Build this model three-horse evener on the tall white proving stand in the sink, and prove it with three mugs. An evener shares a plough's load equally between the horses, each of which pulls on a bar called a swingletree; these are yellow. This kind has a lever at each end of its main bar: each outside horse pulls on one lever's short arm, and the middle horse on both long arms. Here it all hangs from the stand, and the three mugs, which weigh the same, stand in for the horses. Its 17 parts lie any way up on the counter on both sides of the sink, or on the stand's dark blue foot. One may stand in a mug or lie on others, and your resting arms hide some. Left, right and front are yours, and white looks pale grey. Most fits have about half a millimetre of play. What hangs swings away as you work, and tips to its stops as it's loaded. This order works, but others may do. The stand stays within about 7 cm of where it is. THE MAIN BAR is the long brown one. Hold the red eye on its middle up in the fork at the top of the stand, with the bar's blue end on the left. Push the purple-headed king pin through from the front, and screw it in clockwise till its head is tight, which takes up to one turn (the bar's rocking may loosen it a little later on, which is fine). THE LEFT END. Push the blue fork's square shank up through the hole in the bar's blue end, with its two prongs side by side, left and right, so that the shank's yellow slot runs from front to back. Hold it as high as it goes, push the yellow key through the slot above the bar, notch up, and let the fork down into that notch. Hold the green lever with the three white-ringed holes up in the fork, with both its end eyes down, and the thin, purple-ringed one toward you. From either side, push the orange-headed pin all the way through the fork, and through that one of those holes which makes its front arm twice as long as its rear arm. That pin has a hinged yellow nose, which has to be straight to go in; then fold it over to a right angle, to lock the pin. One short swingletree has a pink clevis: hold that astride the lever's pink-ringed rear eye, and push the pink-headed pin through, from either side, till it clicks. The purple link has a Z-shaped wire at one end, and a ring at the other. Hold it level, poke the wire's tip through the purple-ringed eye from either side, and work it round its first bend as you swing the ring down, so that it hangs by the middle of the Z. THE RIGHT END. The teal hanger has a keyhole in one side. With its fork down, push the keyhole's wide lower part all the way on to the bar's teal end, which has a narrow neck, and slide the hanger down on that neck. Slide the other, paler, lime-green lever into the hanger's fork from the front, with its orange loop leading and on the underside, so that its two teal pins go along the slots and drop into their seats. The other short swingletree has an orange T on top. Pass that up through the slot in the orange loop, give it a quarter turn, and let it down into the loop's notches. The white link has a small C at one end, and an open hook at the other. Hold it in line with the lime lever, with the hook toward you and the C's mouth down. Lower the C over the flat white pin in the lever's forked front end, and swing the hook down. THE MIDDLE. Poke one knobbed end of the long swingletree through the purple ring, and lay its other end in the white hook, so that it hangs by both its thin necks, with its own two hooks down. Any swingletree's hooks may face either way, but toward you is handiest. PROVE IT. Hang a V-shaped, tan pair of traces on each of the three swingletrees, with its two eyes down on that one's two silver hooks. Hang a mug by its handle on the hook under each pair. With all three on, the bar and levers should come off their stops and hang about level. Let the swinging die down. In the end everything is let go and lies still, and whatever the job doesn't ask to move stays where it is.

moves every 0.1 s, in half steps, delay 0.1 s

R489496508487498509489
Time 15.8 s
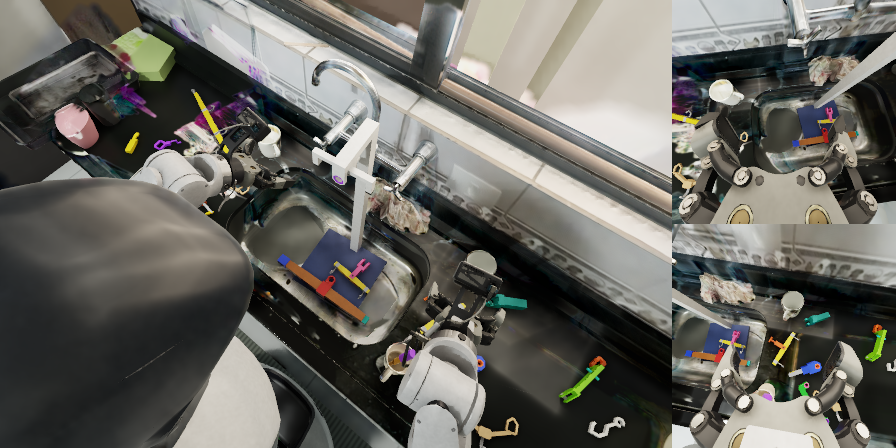C564 R562677298539559571588499453121e536690194 L464681377562557554568496427121e368689323

R476492518475498520489
R476478528474498522482e627338519
R496476515469498515487
R499474516471500514482
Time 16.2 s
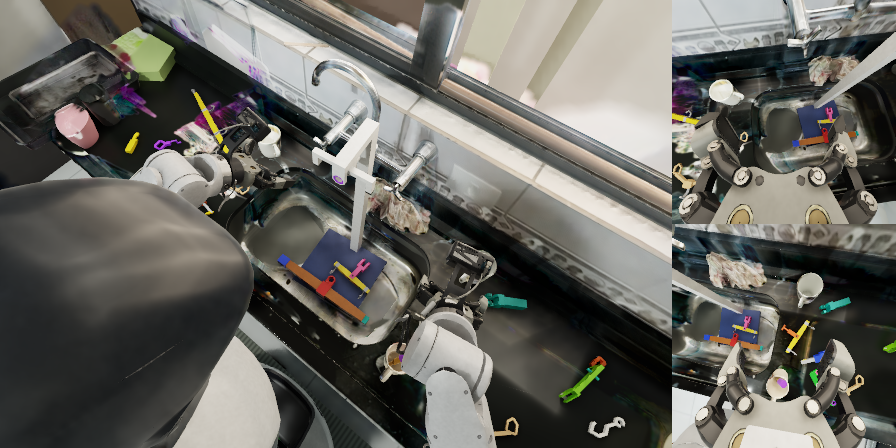C564 R556678303525576560589506455104e550673199 L464681377562557554568496427121e368689323

R492474520473500517488
R489474523473498517482
R486474525474498519488
R482474526472498520482
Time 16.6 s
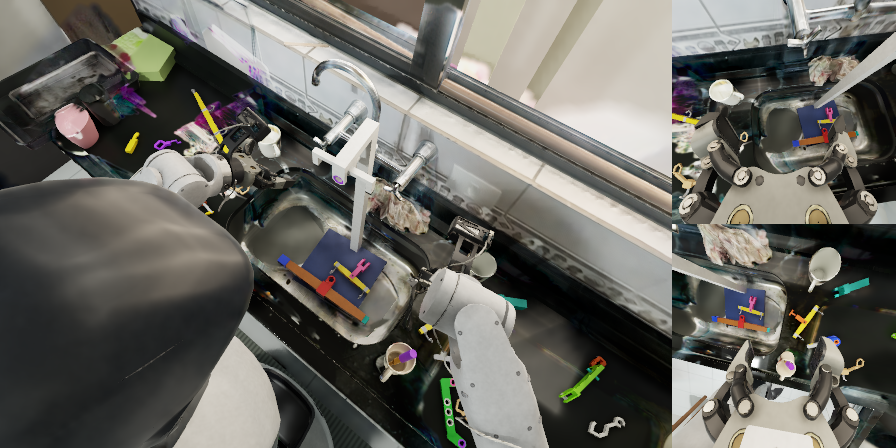C564 R552676307510590542589511455082e559648208 L464681377562557554568496427121e368689323

R480476527472498520488e496394562
R480478527473498517482
R482480526473498517488
R470494524477492516482
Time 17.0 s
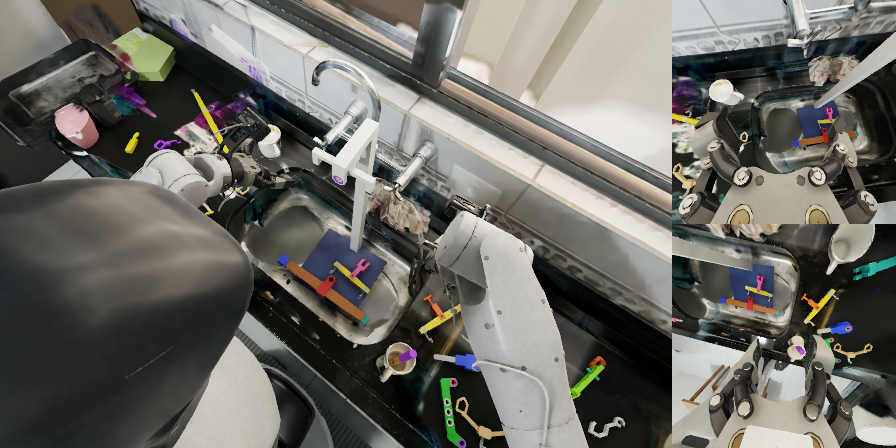C564 R547673312493597523587517454061e558630220 L464681377562557554568496427121e368689323

R468506521484490512488
R456528514494486505492
R448542510500482500500
R458534503501486502500e496488505
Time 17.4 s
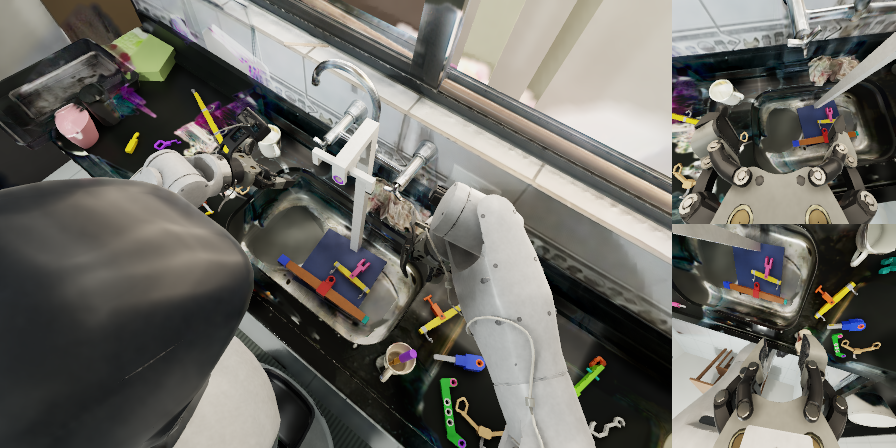C564 R540676316485598514590519460046e555623228 L464681377562557554568496427121e368689323

R461538501506486498500e499486496
R463544500511484492500
R449554495513480493500
R469536495508488497500
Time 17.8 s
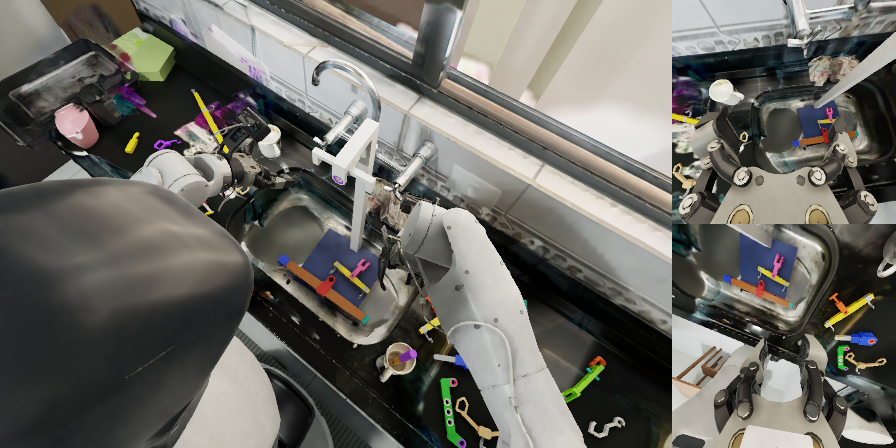C564 R531685317486597518594519472046e555624228 L464681377562557554568496427121e368689323

R469534495506488498500
R461544501513484493500e503514498
R448558496513480493500
R466538495506488495500
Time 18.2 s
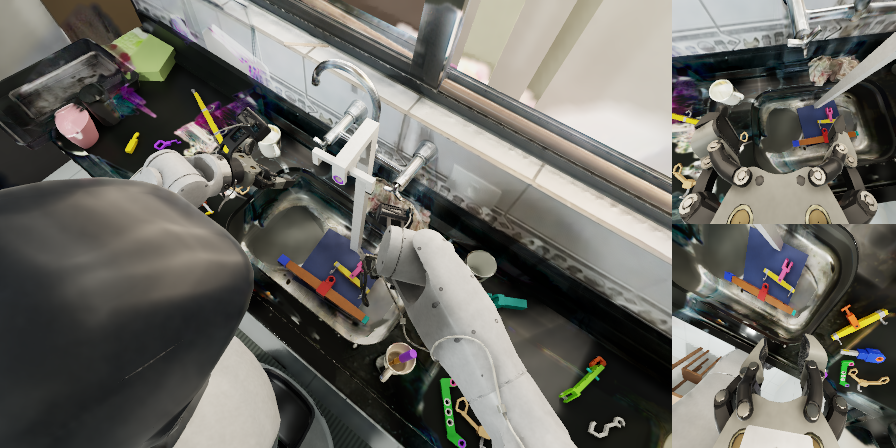C564 R523693317488596525597517483046e556627227 L464681377562557554568496427121e368689323

R466538495508488497500
R458546501514484495500
R448560493511480495500
R466540495505486496500
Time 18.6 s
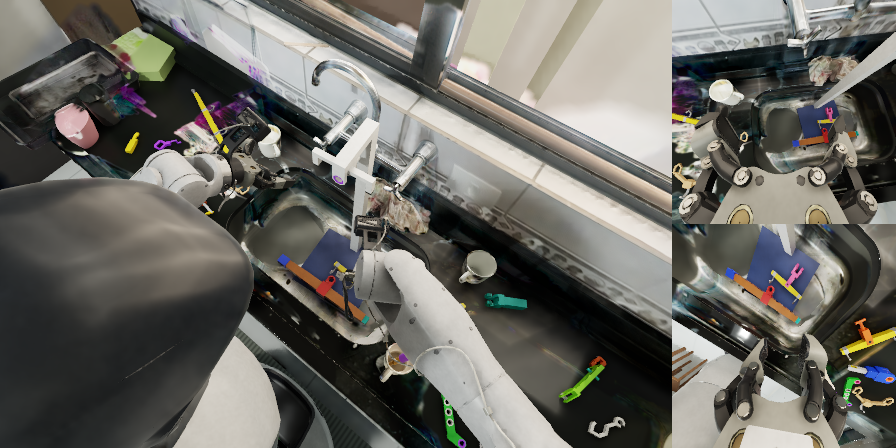C564 R515701318489594532599514495046e557631227 L464681377562557554568496427121e368689323

R465540496506484498500
R461550501512480496500
R455558493509480496500
R459562495508476497500
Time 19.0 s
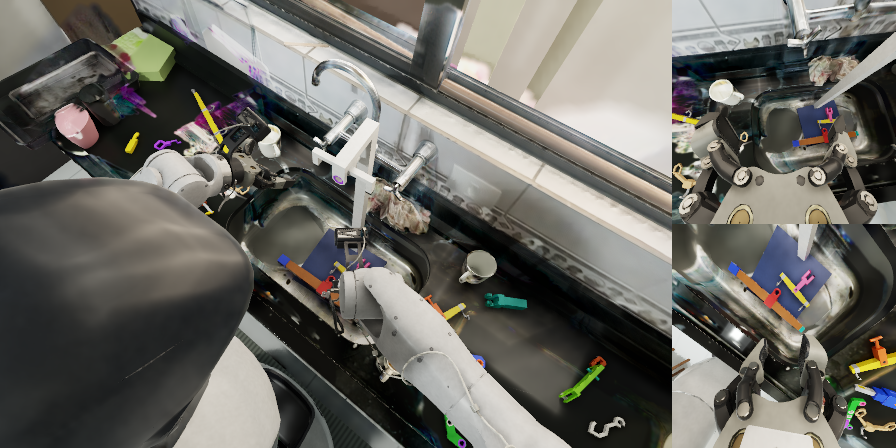C564 R508710318488592537599510507046e557636229 L464681377562557554568496427121e368689323

R463566500508470497500e497542510
R478552496503480498500e497536507
R486554498503478500500
R492564506504466499500
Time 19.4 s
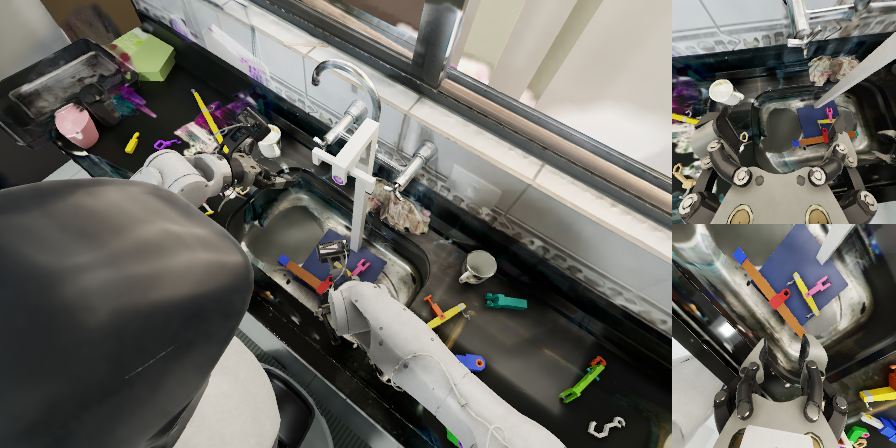C564 R502720318483590540596507526046e556643231 L464681377562557554568496427121e368689323

R498578501499464498500
R501576504500464500500
R500574507502464499500
R502574503502464499500
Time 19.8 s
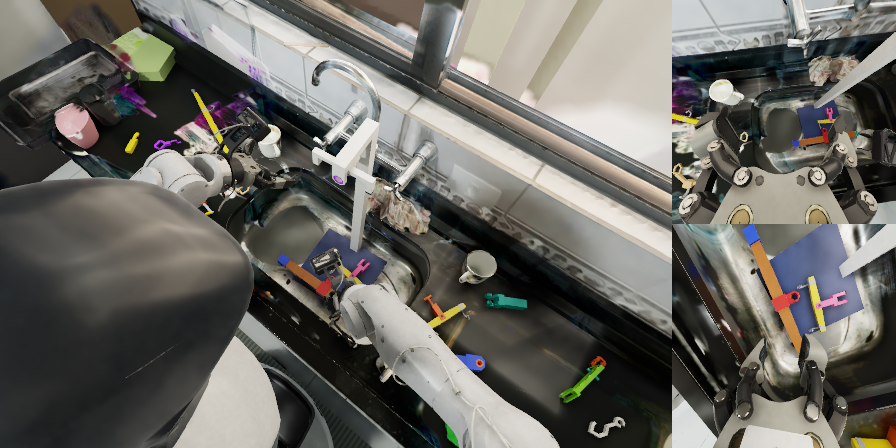C564 R500734319472589536586506551046e555647233 L464681377562557554568496427121e368689323

R500544503500480500500e493528510
R501540502499484498500e491530509
R496542505503476500500
R500546503500478500500
